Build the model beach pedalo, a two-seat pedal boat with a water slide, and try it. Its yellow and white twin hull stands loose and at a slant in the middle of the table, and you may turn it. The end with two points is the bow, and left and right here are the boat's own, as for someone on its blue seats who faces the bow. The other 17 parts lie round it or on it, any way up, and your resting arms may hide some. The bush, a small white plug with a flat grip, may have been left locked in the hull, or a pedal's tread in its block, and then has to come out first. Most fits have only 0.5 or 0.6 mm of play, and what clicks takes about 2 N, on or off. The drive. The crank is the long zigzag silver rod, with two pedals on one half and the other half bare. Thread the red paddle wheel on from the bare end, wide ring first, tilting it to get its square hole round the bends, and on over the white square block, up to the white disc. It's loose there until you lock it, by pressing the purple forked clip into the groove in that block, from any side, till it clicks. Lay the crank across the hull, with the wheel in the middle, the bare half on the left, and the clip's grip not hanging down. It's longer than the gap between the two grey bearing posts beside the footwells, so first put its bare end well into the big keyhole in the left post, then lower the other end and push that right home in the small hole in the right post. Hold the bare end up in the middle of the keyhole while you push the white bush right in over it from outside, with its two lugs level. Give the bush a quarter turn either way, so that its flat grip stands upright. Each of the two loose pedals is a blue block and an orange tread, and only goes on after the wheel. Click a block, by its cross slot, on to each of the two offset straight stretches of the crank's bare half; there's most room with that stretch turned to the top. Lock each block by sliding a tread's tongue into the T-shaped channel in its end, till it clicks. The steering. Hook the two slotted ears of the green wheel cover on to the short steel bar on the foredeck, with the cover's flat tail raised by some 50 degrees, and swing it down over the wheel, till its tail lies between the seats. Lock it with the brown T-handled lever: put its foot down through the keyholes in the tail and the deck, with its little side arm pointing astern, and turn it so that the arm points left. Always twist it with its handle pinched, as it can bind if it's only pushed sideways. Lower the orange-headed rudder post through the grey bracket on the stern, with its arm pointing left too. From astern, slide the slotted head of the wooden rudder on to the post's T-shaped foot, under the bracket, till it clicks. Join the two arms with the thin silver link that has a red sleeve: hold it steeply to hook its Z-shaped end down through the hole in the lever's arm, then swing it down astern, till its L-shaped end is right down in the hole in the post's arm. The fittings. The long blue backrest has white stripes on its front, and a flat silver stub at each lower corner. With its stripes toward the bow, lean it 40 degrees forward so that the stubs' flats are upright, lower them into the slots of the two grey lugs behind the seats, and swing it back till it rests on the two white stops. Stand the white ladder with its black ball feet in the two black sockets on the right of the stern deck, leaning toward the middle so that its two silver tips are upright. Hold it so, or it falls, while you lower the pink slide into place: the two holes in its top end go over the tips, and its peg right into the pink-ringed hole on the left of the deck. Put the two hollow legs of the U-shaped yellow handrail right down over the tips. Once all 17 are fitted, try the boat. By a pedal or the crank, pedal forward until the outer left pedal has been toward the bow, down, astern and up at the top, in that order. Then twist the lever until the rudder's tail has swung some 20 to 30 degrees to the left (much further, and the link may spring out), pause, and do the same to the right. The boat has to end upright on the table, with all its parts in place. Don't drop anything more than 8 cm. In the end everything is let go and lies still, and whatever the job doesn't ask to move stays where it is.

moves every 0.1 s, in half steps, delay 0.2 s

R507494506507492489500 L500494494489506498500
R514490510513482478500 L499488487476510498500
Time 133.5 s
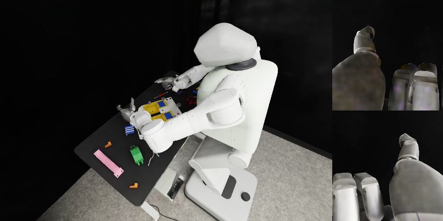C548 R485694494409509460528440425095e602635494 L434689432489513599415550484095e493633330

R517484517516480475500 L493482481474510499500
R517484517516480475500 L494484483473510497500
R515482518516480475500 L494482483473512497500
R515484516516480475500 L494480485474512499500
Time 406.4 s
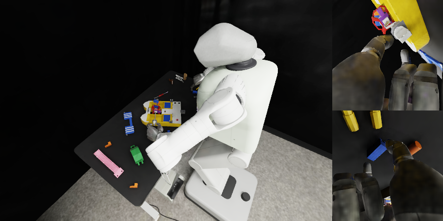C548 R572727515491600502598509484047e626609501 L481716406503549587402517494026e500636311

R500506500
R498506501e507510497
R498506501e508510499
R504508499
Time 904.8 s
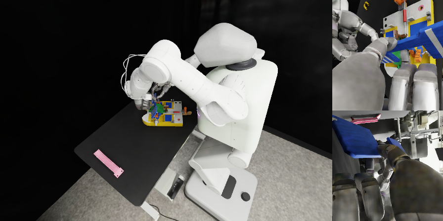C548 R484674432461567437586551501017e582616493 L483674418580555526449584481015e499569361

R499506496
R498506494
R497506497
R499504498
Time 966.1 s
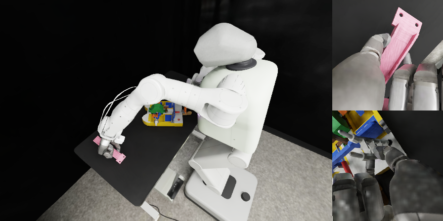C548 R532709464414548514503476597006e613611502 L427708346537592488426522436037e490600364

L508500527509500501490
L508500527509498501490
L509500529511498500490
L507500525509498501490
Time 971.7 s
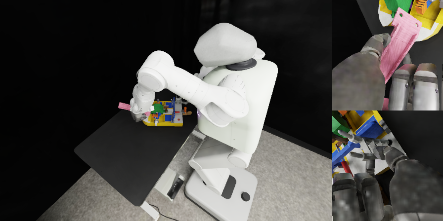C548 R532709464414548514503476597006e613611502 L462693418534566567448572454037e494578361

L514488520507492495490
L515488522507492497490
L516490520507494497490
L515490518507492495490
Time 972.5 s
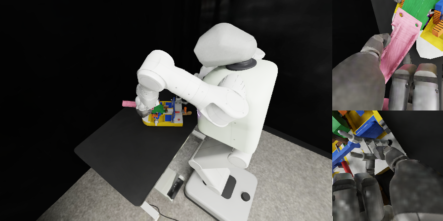C548 R532709464414548514503476597006e613611502 L469689427529557577459580457037e494577359

L514490514506492493490
L514490514506490493490
L516488515505488492490
L517486517507488491490
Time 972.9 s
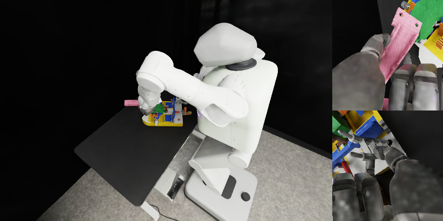C548 R532709464414548514503476597006e613611502 L472686430526552582466584458037e493577357

L517486517507488491490
L514490514506490493490
L515490511505488492490
L518488513504486488490
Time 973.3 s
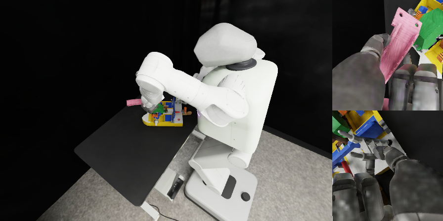C548 R532709464414548514503476597006e613611502 L476684433522547585474587459037e493577355

L520486514506486487490
L518488513507486489490
L517488511504486488490
L519486512504484483490
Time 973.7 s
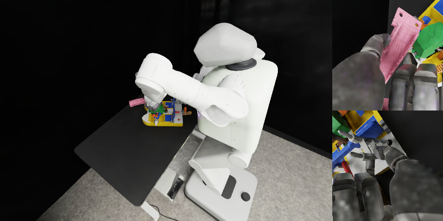C548 R532709464414548514503476597006e613611502 L480681436516541590487591461037e492577353

L522486513504482483490e493510481
L514492508503488490490
L513492506502488489490
L520490507504484481490
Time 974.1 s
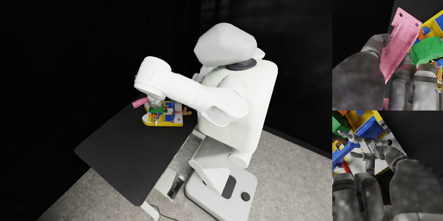C548 R532709464414548514503476597006e613611502 L483679438510538592500593462037e491578351

L520490507504484483490
L522490507502482482490
L524488506502480478490
L519490506502484482490
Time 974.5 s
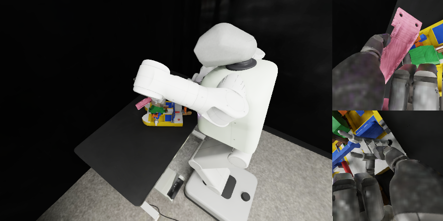C548 R532709464414548514503476597006e613611502 L488676440503535594517592465037e490579349

L519492504501486480490
L525492503502484476490
L520494503501486480490
L520494503499486481490
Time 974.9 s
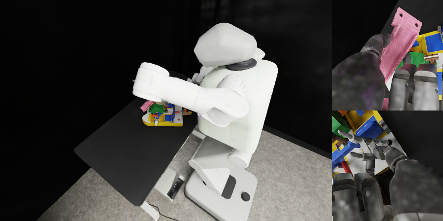C548 R532709464414548514503476597006e613611502 L492674441497534594535588470037e490580347

L525494503498484477490
L520494503499488481490
L522494502499490481490
L527496503498488477490
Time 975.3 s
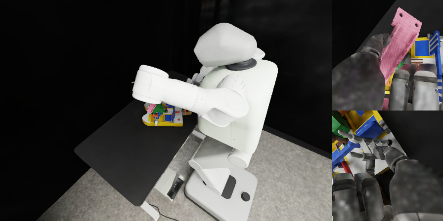C548 R532709464414548514503476597006e613611502 L496673442493535593549583473037e489581346

L525496503498488477490
L525498503499490479490
L527498505499490479490
L529498504498492477490
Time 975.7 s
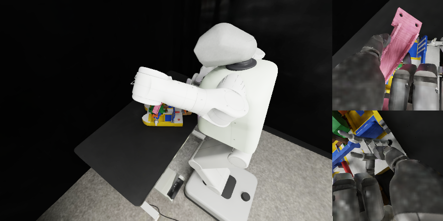C548 R532709464414548514503476597006e613611502 L502672442490538592565573477037e489583345

L520498501499496485490e495516493
L518500502498496488490e493518494
L523504504495494482490
L528504506497494480490
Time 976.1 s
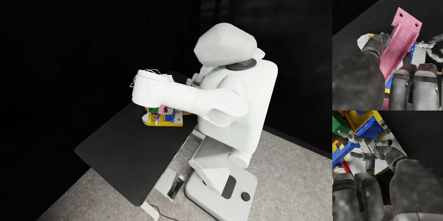C548 R532709464414548514503476597006e613611502 L507672443491540591575563479037e488585345

L527502505497496482490
L526504505498496484490
L526508507499498485490e494526502
L526510507497498486490e494530502
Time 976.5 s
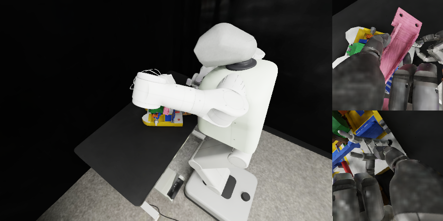C548 R532709464414548514503476597006e613611502 L512673444493544590583552481037e488588346

L526510505496498484490
L524508508498498484490
L523514509497498486490
L522518507498498488490
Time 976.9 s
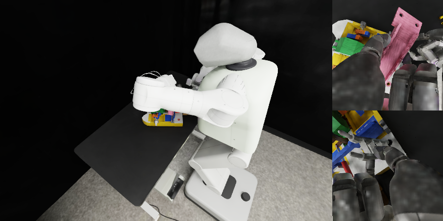C548 R532709464414548514503476597006e613611502 L517675446497546589589542481037e487592347

L522518507498498488490e496534506
L520520507498498490490e497538503
L519522506498500488490
L520518507498500488490
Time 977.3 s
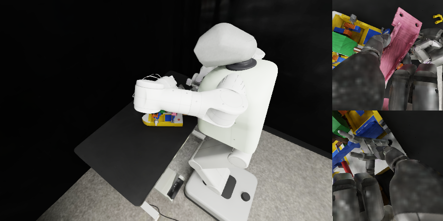C548 R532709464414548514503476597006e613611502 L522679447500548588592535481037e487597349

L520516507496498491490
L512518504498498494490
L505520502e499532496
L503520501499498496490e500534494
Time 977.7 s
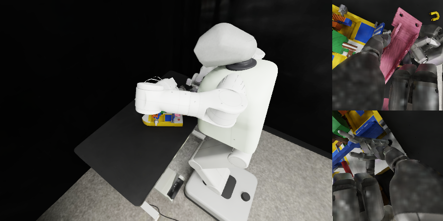C548 R532709464414548514503476597006e613611502 L525682448502549587594529481037e487601351

L502518499
L503514501
L503514503
L503514501499498498490
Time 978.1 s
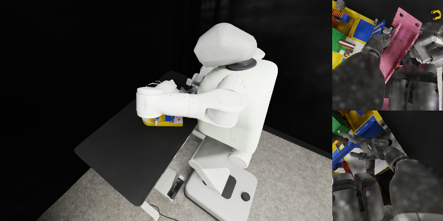C548 R532709464414548514503476597006e613611502 L525686448503550587595527482037e487606351

L503512501e500524494
L503508501e501524491
L502510499499498496490
L500508500
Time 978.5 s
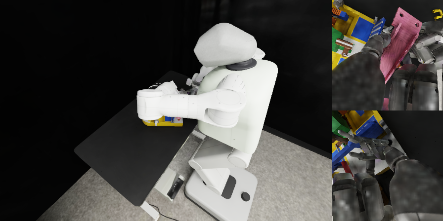C548 R532709464414548514503476597006e613611502 L526689449502550587595526482037e487609351

L503506501
L503506501
L500508500
L500506500e502518493
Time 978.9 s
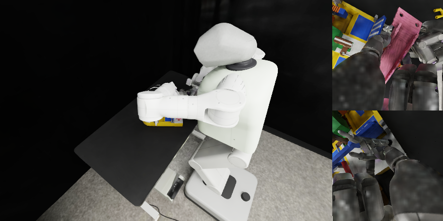C548 R532709464414548514503476597006e613611502 L526690449502551586595525483037e487611351

L501506502e502518493
L502508499499498498490
L502506499
L501506502
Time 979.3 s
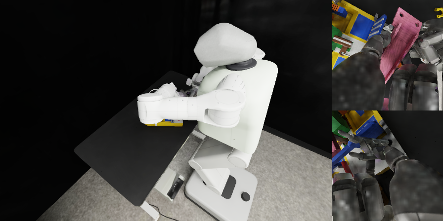C548 R532709464414548514503476597006e613611502 L526692449502551586595525483037e487614350

L501506502
L503506501499500498490
L501504502
Le502512495
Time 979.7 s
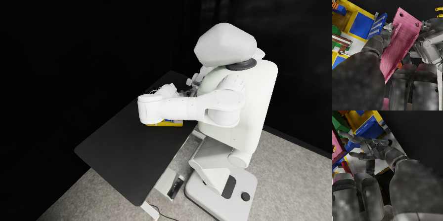C548 R532709464414548514503476597006e613611502 L526693449502551586596524483037e487615351

Le502512493
hold
hold
hold
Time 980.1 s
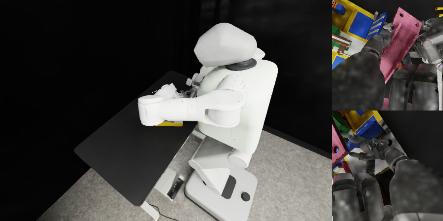C548 R532709464414548514503476597006e613611502 L527693449503551586596523483037e487616350

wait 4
L499504498
L499506498501500497490
L499506498
L501506497
L501506497
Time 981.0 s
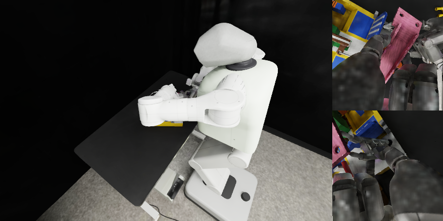C548 R532709464414548514503476597006e613611502 L526694449503551586596522484037e488617350

L499508498
L499508498501498497490
L499504498
hold
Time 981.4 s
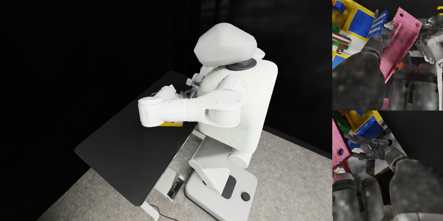C548 R532709464414548514503476597006e613611502 L526695448503550586596522484037e488618350

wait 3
L500502500
L500506500
L500508500
L501508502
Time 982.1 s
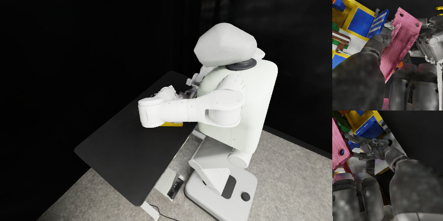C548 R532709464414548514503476597006e613611502 L526696448503550586596521484037e488618349

L501504502
L502504499
L502506499
L500508500
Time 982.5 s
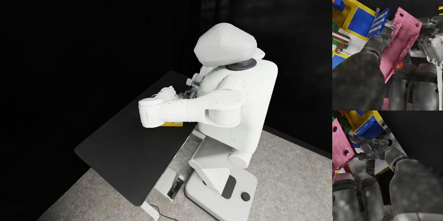C548 R532709464414548514503476597006e613611502 L526697448503550586596521484037e488619350

L500508500
L500504500
hold
hold
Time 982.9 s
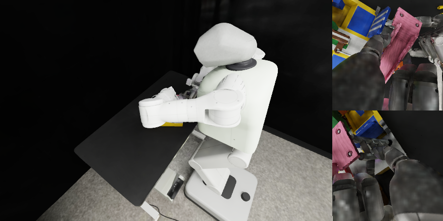C548 R532709464414548514503476597006e613611502 L526698448503550586596521484037e488620350

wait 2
L502504499
L503506501
L503506501
L501504502
L501504502
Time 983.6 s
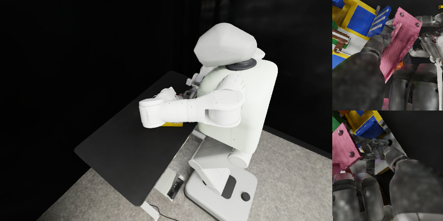C548 R532709464414548514503476597006e613611502 L526699448503550586596522484037e488620350

L500506500
L502506499
L502504499
L500506500
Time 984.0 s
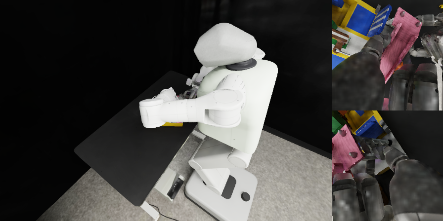C548 R532709464414548514503476597006e613611502 L526700448503550586596521484037e489621351

L500506500
L500506500
L501506502
hold
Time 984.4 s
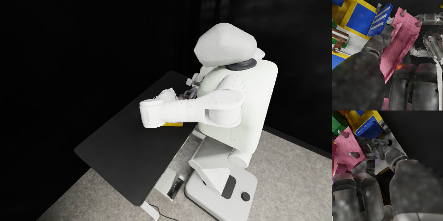C548 R532709464414548514503476597006e613611502 L526702448503550586596521484037e489621351

hold
hold
hold
R500500500500500500524 L500500500501500502521
R500500500500500500524 L500500500501500502521
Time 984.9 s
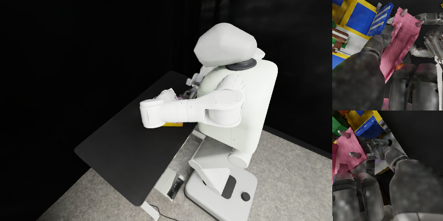C548 R532709464414548514503476597006e613611502 L526702448503550586596521484037e489622351

R500500500500500500515 L500500500500500500513
hold
hold
hold
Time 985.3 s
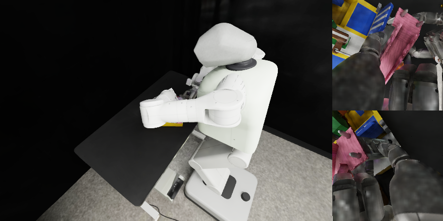C548 R532709464414548514503476597023e613610502 L526702448503550587596522484051e489622351

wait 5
R506496498 L500494496
R510494498 L500490489
R511494500 L498490488
R508494499 L496490491
R508494499 L497490493
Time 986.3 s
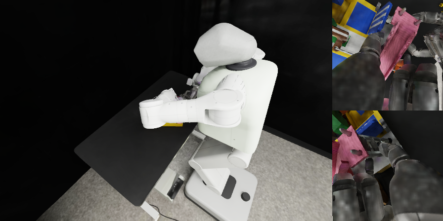C548 R533708464414548514503476597023e615610502 L527700447503550586596521484051e488621349

R508496499 L497492493
R506498500 L498494494
R506498500e519506499 L498496494
R506496500e521506499 L500496494
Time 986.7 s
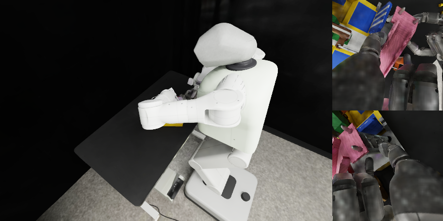C548 R535707464414548514503476597023e617610502 L527699445503550586596521484051e488619348

R508498499 L498494494
R504498500 L498494494
R504498500 L498496494
R504496500 L499496496
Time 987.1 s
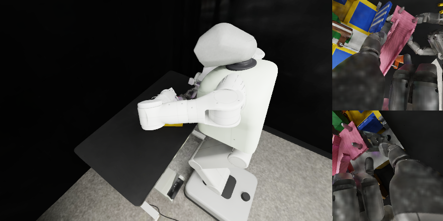C548 R536707463414548514503476597023e619610502 L527697444503550586596521484051e488619346

R504496500 L499496496
R506498498 L499496496e500506489
R506498498 L498496494e500506489
R504498500 L500496494
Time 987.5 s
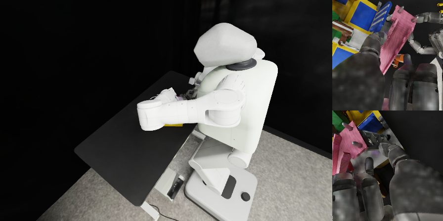C548 R537706463414548514503476597023e621610502 L526697443503550587596521484051e487618345

R504498500 L499496496
R504498500 L499496496
R504498500 L498496494
L499498496
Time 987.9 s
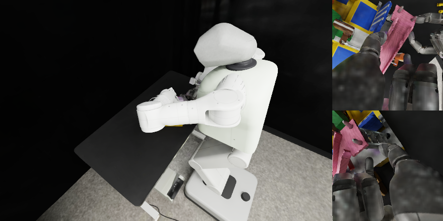C548 R538706463414548514503476597023e622610502 L526696442503550587596521484051e487619344

hold
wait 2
R510492503503496503500
R519484506508494503500
R522482507508496503500
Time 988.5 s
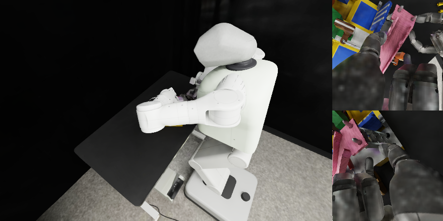C548 R539705463413548514501475597023e624609501 L526695442503550586596522484051e487618343

R520482507508496503500
R515488507505496502500
R508490514512490504500
R502490523520482507500
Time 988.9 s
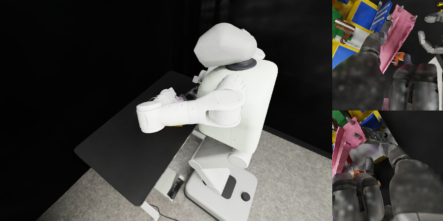C548 R543702465412545513499470595023e631608500 L526695442503550586596522484051e487618343

R501492521515486507500
R503494520517484506540
R506496521524478508540
R507498523528476506522
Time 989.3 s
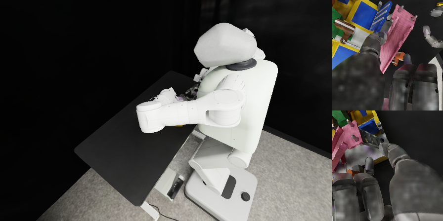C548 R544700468409540508490458590032e634607500 L526695442503550586596522484051e487618343

R509502522527476505505
R510504520527476503500
R511506517525474503500
R510508515524474502500
